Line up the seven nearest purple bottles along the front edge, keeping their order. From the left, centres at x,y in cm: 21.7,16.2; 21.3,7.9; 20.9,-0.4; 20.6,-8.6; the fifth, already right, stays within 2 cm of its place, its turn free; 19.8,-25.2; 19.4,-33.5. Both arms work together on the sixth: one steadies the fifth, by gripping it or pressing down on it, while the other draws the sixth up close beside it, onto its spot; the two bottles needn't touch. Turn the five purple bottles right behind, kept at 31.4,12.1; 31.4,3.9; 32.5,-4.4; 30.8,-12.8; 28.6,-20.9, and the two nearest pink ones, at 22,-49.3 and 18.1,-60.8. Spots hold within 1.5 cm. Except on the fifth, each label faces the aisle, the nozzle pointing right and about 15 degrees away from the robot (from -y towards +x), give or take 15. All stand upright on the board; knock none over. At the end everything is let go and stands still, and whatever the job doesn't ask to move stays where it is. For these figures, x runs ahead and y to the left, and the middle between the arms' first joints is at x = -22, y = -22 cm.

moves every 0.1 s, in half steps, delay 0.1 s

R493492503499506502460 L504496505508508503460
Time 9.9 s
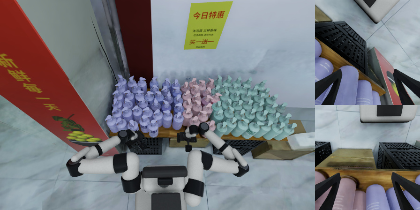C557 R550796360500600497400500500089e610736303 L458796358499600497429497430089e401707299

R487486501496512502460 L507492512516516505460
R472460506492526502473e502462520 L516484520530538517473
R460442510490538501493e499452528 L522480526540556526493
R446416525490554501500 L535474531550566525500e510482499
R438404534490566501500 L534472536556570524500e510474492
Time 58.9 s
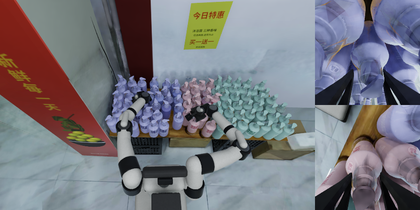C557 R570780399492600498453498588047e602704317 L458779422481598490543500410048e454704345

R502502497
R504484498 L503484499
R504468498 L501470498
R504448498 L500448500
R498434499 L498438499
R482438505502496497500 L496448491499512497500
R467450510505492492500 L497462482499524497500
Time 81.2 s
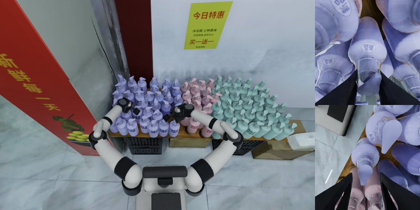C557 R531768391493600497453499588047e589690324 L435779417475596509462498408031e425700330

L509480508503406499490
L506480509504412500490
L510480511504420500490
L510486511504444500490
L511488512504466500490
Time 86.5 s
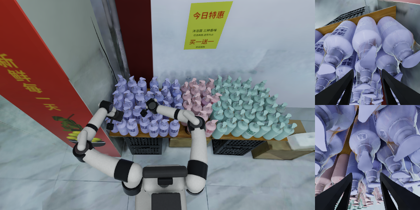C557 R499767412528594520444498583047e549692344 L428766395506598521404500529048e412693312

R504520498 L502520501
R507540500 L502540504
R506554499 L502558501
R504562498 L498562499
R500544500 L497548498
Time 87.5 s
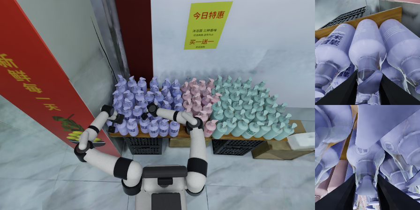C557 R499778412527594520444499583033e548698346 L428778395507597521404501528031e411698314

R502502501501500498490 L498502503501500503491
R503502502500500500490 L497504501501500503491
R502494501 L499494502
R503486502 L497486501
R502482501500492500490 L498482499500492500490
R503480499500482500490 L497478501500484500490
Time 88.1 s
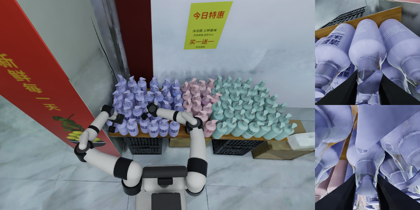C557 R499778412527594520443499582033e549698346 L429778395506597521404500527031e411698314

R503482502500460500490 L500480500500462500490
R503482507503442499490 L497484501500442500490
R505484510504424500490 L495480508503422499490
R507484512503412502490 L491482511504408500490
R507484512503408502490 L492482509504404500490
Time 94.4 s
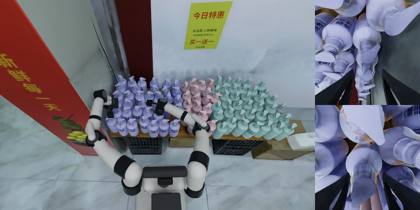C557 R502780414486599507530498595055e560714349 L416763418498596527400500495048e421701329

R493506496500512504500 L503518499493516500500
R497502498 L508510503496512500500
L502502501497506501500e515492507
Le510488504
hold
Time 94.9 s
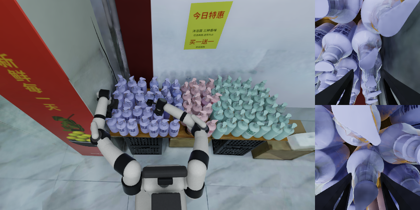C557 R501780414485598508538499593049e559718349 L416767417501598521400499506048e423707333

L502494504
L502496504
hold
hold
hold
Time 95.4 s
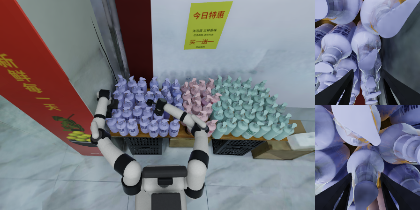C557 R501780413484598508538499593049e559718349 L416767418501598521400500506048e423706333

hold
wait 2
L502520501
L503540502
L503556499
L503570495
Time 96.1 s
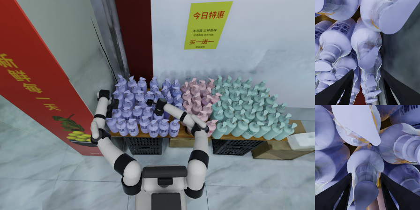C557 R501780413484598508538499593049e559718349 L416768419501597523400499506048e423706334

R501500503 L502556494
R500500504 L502536497e505504503
R500500504500500500473 L501518498500500500474e506494502
R499498502500500500473e496488500 L501504498500500500474
R499498502501500498484e496488500 L500492500500500500485
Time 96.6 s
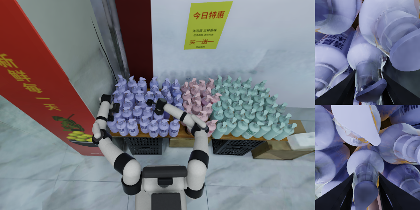C557 R501781414484598508538499592035e559718349 L417781418501598521400500506035e424710334

R499498502500498500491 L499492502500500500491
R499498502501498498491 L496492502502500501491
R497498501500498500491 L497492501502500501491
R499490502 L499484502
R499482502 L501476503
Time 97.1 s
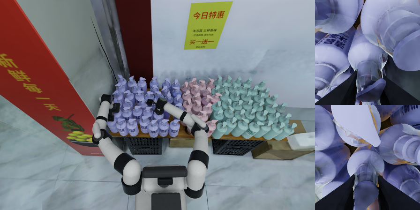C557 R500781414484598507538499593032e559716349 L417781418501598521400500506031e424710334

R499476502503492499490 L499472502502496501490
R499474502502484501490 L498468503502492501490
R498476506502464501490 L497474505502482501490
R501478510504448500490 L497480505503470499490
R506478513507430500490 L497484508503458499490
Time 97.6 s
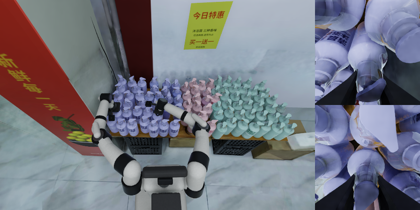C557 R499780411483598501518502598032e560712349 L417778417499598520400500497031e424708334

R509478515507418500490 L496484507503450499490
R510480514506426499490 L495484508503436502490
R510482514504438500490 L496480510503426502490
R505488510504460500490 L491476511504416500490
R501490513503476502490 L491474511504408500490
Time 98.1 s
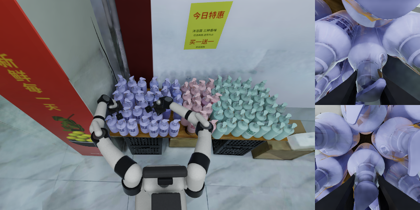C557 R499780411485598491457502590032e563709347 L417779417488598516416498446031e425701332

R500494512503490502490 L497478508504420500490
R499496509 L501482506503434499490
R496496510 L501488506503456499490
R496500510 L500492504502472501490
R496500510 L504498505503488499490
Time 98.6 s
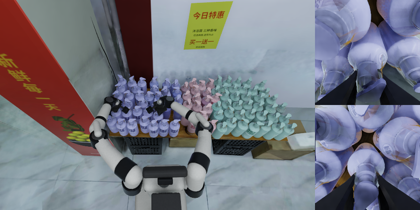C557 R500780412486599490450502587032e563710347 L416778418479598508460499408031e425698329

R495502508 L505500503
R496500510 L505502503
R496498510 L505504503
R497498508 L504504505
R497498508 L502502504
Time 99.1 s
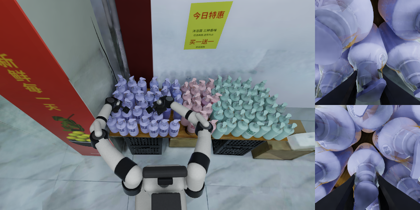C557 R500781412486599491450501586032e563710347 L416780418479598507463499407031e425699329

R497498508 L501500506
R498498506 L501496506
R500498504 L501496506
L501496506
L501496506
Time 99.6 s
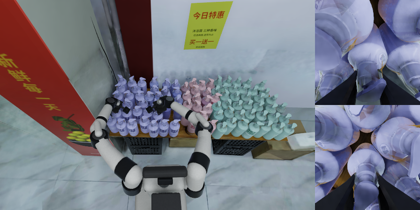C557 R499781413485599492450500587032e563710347 L416780418479598507462499407031e425699330

L501496506
L501496506
L501496503
L499496502
L501496503
L502496501
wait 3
R501500498500500500518 L502498501499500502518
R500500500500500500518 L500498500500500500518
R501500498500500500515 L500500500498500499514
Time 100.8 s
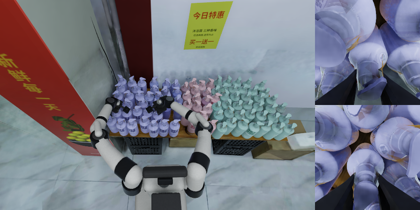C557 R499780413484599493450499587039e563710347 L417779419480598509463500407040e425699330

R502504494 L498518489
R503504495 L498518489
R504502498 L499518490
L502512494
R501486498 L500506496499512502500
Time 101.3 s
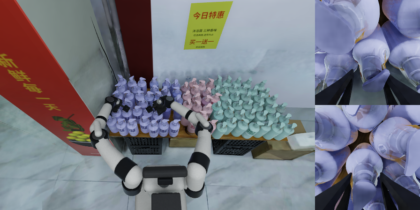C557 R499780413484598493450498587047e563710347 L416778420480598509463501407048e425698329

R501470498 L499502497500522504500
R499448497 L497498498505550508500
R502432501 L493496496508570510500
R489438495500504500500 L492496495510578511500
R476454485500508500500 L496496495511578509500
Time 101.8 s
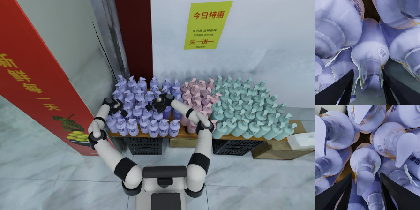C557 R498771413485599493450499587047e563706347 L417779419480596520430500429048e423698328

R438472463500514500500 L502496497507556504500
R412480451500522500500 L501494498505534503500
R389496439499520502500 L502496501503516502500
R386506437499518502500 L502496501502506501500
R420510454500514500500 L502496501
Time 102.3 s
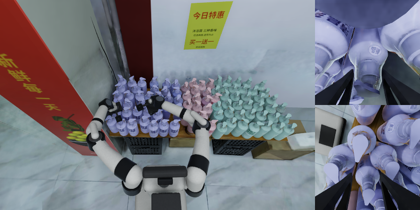C557 R482766404483598496467499594047e557702347 L416779418485594530409499458048e422698326

R447508468500508500500 L502496501
R475504484 L502496501
R493504493 L503496502
R499504497 L503496502
R501504498 L502496501
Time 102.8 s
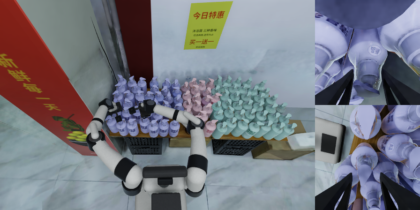C557 R473766399483598497472498596047e550703349 L416779418485594530409499458048e422698326

hold
hold
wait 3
R501522498
R501544498
R502562497
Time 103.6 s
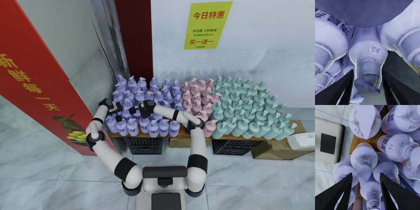C557 R473769399483598497472498596047e550704349 L416779418485594530409499458048e422697326

R498566496
R497546501 L500500504
R496528500 L498498506
R494510501502498501474 L497500505500500500474
R495502504502498501474 L497504501498500499474
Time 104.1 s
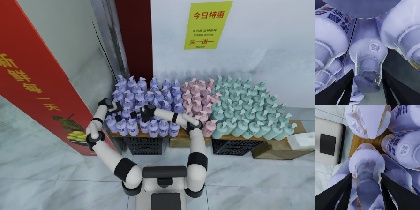C557 R473780398483598496473499596043e550710350 L416778419485594531409499459043e422697326

R496502502500498500484 L500504500498500499485
R497500501500498500490 L502502501500500500492
R497500501500498500490 L502504501500500500492
R497500501500498500490 L500504500500498500492
R499492502 L502494501
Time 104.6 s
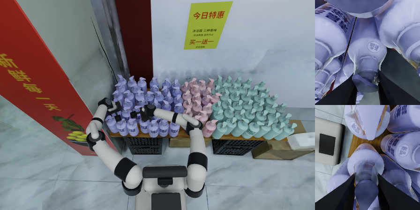C557 R473780399483598496473499596033e550711350 L416778419486594530409499459030e422697326

R499484502 L502484501
R496480495500496500490 L502482501500490500490
R492480486500490500490 L502476501501482498490
R486482477500478500490 L498478503503460499490
R477482466502468501490 L500478507504440500490
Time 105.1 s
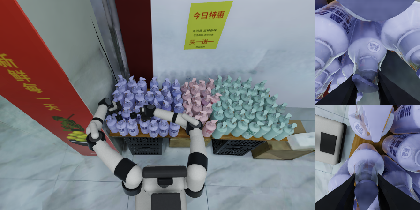C557 R473780397484599494468500595033e550710350 L417778418483595527413499450030e422697326

R481486478502474501490 L496478507503420502490
R485490486502482501490 L493478503502408501490
R494494498504492500490 L497478505502418501490
R498498503 L503478507503430502490
R498502503 L506484506503452502490
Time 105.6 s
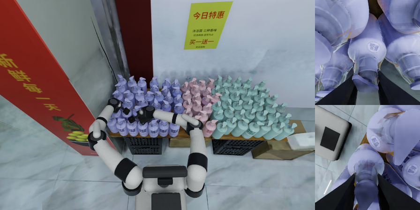C557 R470780392485598491454501589033e550710349 L415777417468594510465498406030e424697327

R497504505 L507488507503470499490
R498504506 L500494507503486499490
R497502505 L494494506503492499490
R497500505 L493498503
R497500505 L492500502
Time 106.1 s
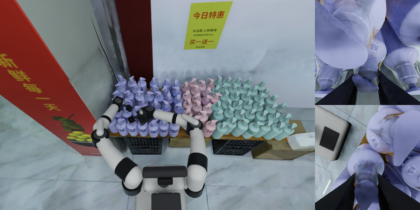C557 R469780392484598492453500588033e550710349 L417778418467594504481498402030e426698330

R497500505 L492502502
R497500505 L492502502
R495500504 L492500502
R496500502 L491498504
L491498504
L491496504
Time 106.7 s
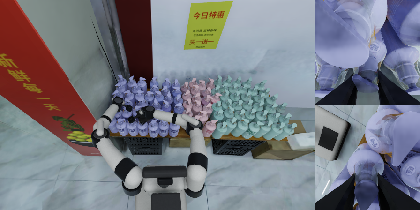C557 R469780392484598492453499588033e550710349 L417778418467594504481498402030e426698330

L494498501
hold
hold
hold
R502500501500500500517 L501500503502500501520
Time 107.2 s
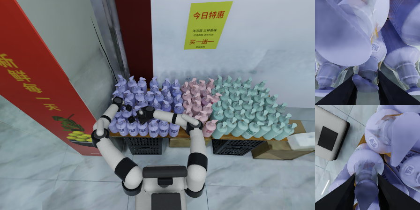C557 R469780392484598493453499588033e550710349 L416778418467594505483499401030e426698330

R502500501500500500517 L501500503500500500520
R501500498498500499514 L499500497497500501515
R503500495 L500500496
R500500496 L503502495
R502500497 L503504495
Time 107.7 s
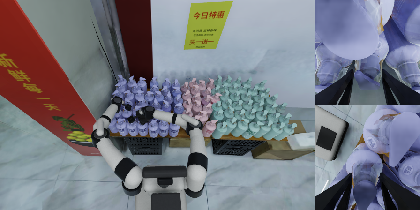C557 R469780393484598494453498588047e550710349 L415777419467594506484501401048e426698330

hold
R501482498 L503488499
R500468500 L503472499
R501446503 L501456498
R499432502 L503438502
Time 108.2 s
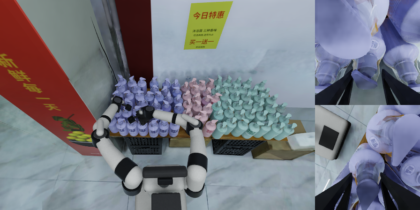C557 R469778392485599492452500588047e550708349 L416776418466594504483498401048e426697330

R512438500 L493444493503506499500
R525458494 L490458482504510500500
R550478482 L473476452504524505523
R569486473 L459486431502534508523
R596488464501502498500 L444494420504536509514
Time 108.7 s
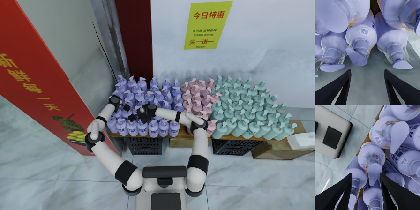C557 R472767389484598492451499587047e554702348 L415766415465593509473500404057e423691323

R615492457502502497500 L441494425508536510500
R624492454 L460500444506528506500
R625492452503502499500e612478429 L473502464505516503500
R627496450503500499500e606478418 L489498488503508502500
R625500449 L502498497
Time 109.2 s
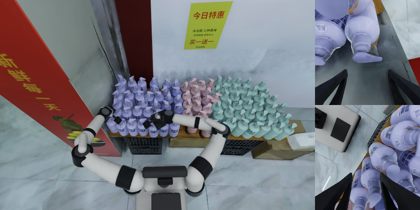C557 R499765375486599493450499586047e581695334 L404766399462590522449499414070e415685305

R625508449502502497500
R621504451
R603500461504500498500
R588500470
R558500483
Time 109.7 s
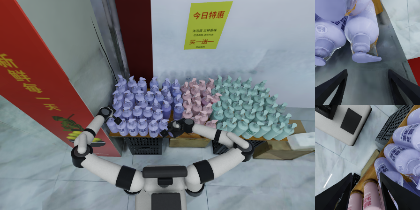C557 R527768362488599492448500586047e598689311 L404766398463590522448499415070e414684305

R536498488
R517496499
R506498499e496488488
R502498504e495490492
R501494506
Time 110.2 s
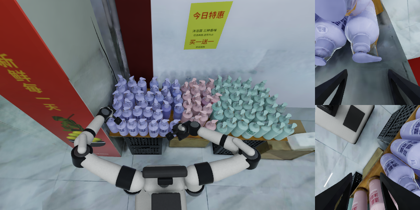C557 R533768358488599492448501586047e600687303 L404766398463590522448499415070e414684305

R497494505
R497496505
R498498503
hold
hold
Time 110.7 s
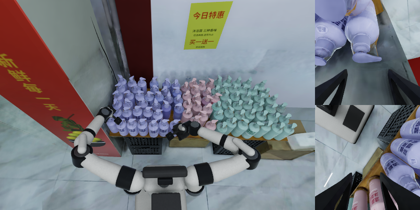C557 R533768358488599493448500586047e600686302 L404766398463590522448499415070e414685305

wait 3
L501514498
L500528496
L502540497
L503544499
L504538498
L501524498
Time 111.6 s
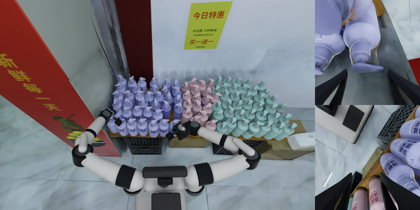C557 R533768359488599493448500586047e600686302 L404772398463590523447500415070e414686306

L497510501500498500469
L499506502501498498469
L502504501501498498481
L500504500500498500488
L499504502500498500489
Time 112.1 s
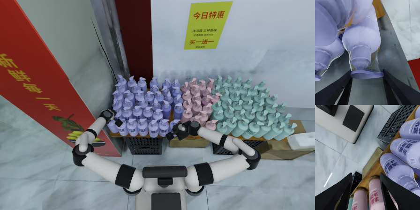C557 R533768359488599493448500586047e600686302 L405773398463590523447500415051e414687306

L499504502500498500489
L502496501
L501488498
L500484496500490500490
L499478494500480500490
L503484488498458499490
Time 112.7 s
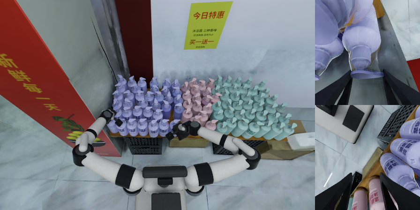C557 R533768359488599493448500586047e600686302 L404773397462590521451499413051e414687307

L506486487500442500490
L513486487502424501490
L519484489503412499490
L522484488503406499490
L521486492503406499490
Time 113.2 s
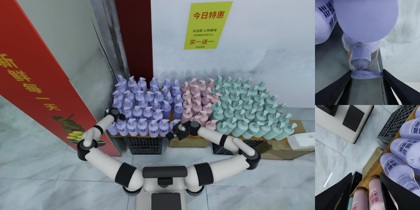C557 R533768359488599493448500586047e600686302 L405773391457590493513498401051e418689314

L517486496503418499490
L516486501503430499490
L512490503503452499490
L508494505503470499490
L507498507503486499490e525492516
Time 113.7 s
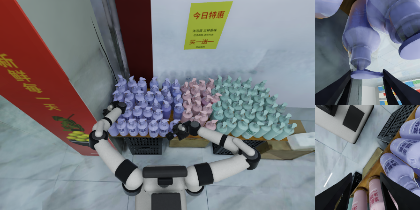C557 R533768359488599493448500586047e600686302 L408773389468589469567498425051e426694327

L503500507e522490510
L503500507
L501502506
L501504506
L500504507
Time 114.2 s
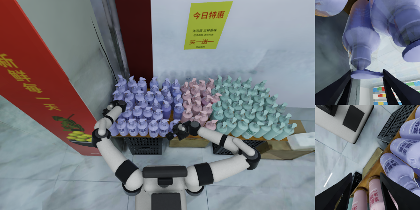C557 R533768359488599493448500586047e600686302 L408773389470590468571499429051e428693329

L498504506
L500504504e510494504
L498504503e510494504
L502502504
L501502503
L501502503
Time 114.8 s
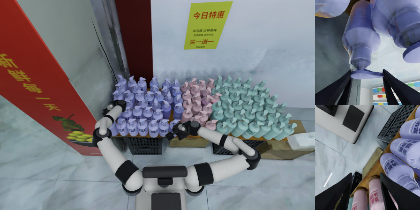C557 R533768359488599493448500586047e600686302 L409773390470590469571500429051e429693329

hold
L501502503
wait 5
L501502503500502500523
L501502503500502500523
L503502499498500499517
hold
hold
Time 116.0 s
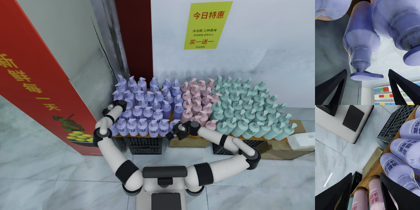C557 R533768359488599493448500586047e600686302 L409774390468590470570500428071e430693329

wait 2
L500500500501510498500
L500500500501520498500
L498504499501544498500
L493504500503564499500
L491500504504582498500
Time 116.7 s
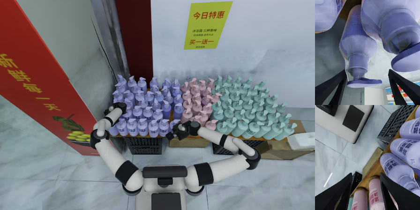C557 R533768359488599493448500586047e600686302 L410777390465591476552497414071e426691325

L484496506506592499500
L483496508506594499496
L484498511504594498500
L490498512502584497489
L492498512501574498491
